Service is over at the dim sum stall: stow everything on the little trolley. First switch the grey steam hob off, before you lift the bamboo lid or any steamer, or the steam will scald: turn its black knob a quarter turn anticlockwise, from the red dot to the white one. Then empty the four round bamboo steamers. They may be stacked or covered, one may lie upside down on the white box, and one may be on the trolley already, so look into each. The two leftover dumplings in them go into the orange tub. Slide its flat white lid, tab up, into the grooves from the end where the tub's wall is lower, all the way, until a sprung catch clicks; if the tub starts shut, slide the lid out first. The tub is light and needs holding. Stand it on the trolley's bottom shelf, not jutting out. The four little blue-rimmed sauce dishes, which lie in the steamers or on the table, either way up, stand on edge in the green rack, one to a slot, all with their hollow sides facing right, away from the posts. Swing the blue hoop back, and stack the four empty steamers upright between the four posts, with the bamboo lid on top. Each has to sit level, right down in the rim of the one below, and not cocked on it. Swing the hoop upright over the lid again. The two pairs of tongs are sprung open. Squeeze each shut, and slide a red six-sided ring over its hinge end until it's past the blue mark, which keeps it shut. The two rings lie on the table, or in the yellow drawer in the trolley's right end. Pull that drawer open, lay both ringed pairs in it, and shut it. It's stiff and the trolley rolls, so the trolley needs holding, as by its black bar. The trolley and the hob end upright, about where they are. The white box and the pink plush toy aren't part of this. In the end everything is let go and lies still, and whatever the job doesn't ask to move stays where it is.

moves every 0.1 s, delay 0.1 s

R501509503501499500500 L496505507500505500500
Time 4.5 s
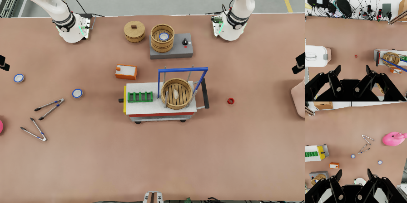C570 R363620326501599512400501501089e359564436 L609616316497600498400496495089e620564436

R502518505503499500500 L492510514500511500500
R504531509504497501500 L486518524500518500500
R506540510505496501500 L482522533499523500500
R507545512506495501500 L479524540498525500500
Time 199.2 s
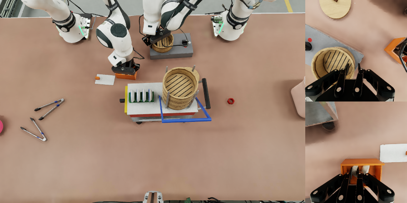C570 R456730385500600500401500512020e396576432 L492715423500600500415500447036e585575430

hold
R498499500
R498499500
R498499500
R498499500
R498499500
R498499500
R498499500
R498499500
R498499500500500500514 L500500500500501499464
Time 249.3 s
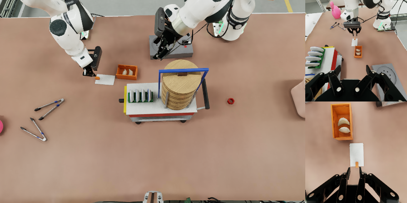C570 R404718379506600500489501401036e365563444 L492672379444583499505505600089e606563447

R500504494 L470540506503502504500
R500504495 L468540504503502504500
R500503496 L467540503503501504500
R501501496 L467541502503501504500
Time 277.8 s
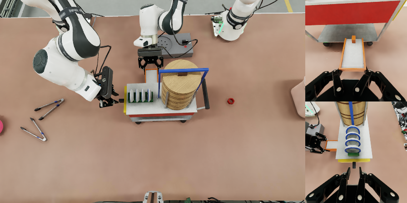C570 R449684324542591502503501400036e380573423 L490722375503581441400503498075e553606486

R498500502 L486482497495500503490
R498501502 L488485498496500502490
R498501502 L492491499
R498501502 L497497499
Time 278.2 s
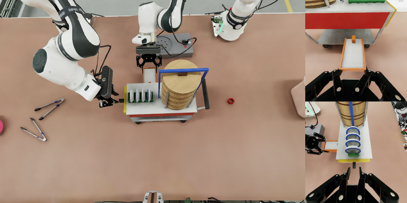C570 R449684324542591502503501400036e380573423 L486718375501579439400500498075e554607488

R498501502
R498501502 L502502498
L502501498
hold
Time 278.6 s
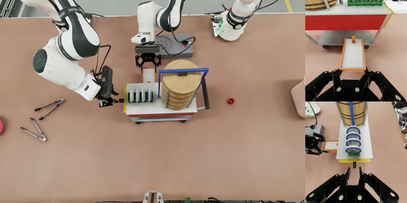C570 R449684324542591502503501400036e380573424 L486717375502578437400500497075e554608489

hold
hold
hold
hold
hold
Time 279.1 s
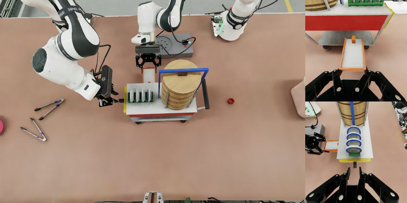C570 R448684325542591502503501400036e380573424 L486717374502578437400500497075e554608489

L499501502
L499501503
L499501503
R502506500 L499502495
R504512501 L499503487500501499490
R507519502 L498503477
R509524501 L498503468499502498490
R512528499 L498502461498502498490
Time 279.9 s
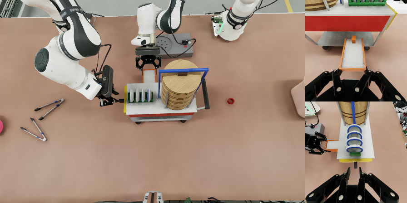C570 R449686326542591502503501400036e380573424 L486718371503578438400500496075e552609486

R514530497 L498502458498503498490
R515529495 L497502456497503498490
R515526494 L497503456497503498490
R513518493 L497503456497503498490
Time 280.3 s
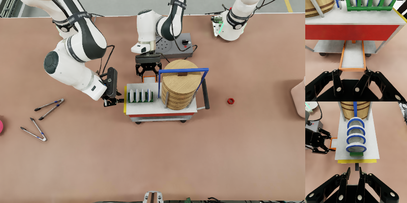C570 R450692327540592502503501400036e382574422 L487717360503579439400500495075e549609478

R511511492499500497500 L497503456497504498490
R510506491499500497500 L496503468497504498490
R510504492499500496500 L496504471497504498490
R510504493500500496500 L496504475497503498490
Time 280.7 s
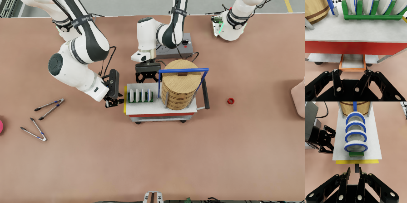C570 R451695327539592501503500400036e383575421 L487717348503579439400500495075e547610470

R510504493500500497500 L496504476497503498490
R508505493 L497504480497504497490
R507505493 L498505481497504497490
R505503494 L498506483497504497490
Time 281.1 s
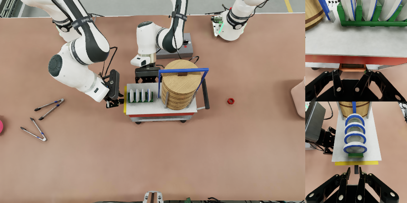C570 R453696327541591501502500400036e384576420 L487718343503579439400500495075e546611465

R503502496 L498507485497503498490
L497507486497503498490
L497507488497503498490
R498498501 L497509491497504498490
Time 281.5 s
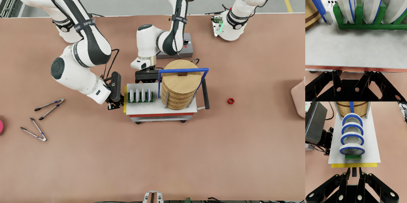C570 R454697325542591501503500400036e385577419 L487718339503579439400500495075e545612462

R498498502 L498511493497504497490
R498498502 L498511494497504497490
R499498503 L498509495497503497490
R499498503 L498506495496503498490
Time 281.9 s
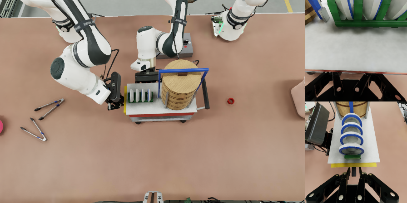C570 R454697325542591501502500400036e385577419 L487720339503579439400500495075e544613461

R499498503 L499506495497503498490
R499498503 L499505495497503498490
R499498503 L500505496497503498490
R499498503 L500505496498502498490
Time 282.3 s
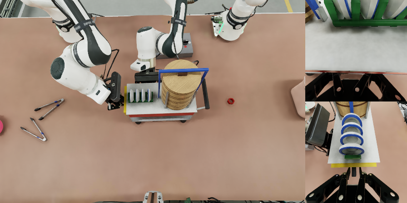C570 R454697325542591501502500400036e385577419 L486720338503578438400501497075e544614461

R499498503 L500504497
R499498503 L500503499
R499498503 L500502500
R498499503 L501502500
